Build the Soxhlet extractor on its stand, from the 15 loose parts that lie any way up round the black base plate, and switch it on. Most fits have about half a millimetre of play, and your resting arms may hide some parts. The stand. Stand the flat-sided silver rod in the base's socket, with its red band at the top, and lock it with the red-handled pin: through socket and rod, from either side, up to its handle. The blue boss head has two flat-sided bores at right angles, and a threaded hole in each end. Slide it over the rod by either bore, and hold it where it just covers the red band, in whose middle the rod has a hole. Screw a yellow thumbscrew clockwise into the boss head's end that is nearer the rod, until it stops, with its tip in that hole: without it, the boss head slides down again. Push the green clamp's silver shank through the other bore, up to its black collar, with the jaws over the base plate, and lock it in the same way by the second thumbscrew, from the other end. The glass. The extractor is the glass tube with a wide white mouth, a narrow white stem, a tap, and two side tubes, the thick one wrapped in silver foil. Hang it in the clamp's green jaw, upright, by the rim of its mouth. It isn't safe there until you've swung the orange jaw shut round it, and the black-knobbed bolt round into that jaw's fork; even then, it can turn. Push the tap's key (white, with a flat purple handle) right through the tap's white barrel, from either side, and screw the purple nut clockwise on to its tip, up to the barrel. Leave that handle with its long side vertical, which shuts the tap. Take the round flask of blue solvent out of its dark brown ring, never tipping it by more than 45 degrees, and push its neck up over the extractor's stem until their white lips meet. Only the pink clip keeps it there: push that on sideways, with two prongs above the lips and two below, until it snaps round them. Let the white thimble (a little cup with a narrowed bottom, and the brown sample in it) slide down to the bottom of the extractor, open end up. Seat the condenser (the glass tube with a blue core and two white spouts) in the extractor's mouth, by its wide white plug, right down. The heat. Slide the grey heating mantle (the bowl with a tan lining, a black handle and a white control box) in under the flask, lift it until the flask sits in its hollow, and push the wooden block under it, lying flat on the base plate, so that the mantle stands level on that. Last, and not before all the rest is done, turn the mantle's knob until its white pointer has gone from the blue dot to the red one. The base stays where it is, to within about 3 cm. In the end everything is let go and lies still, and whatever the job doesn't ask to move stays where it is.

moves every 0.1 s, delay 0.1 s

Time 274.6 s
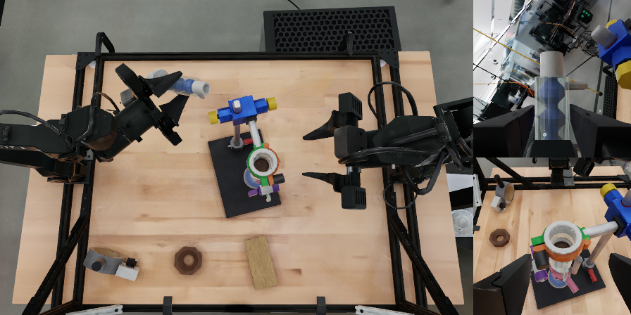C578 R528639282422563506503495600058 L476645319574505567534583456036

L509489491495504492490
L508490492495504493490
L508491491496504493490
L508490491495504493490
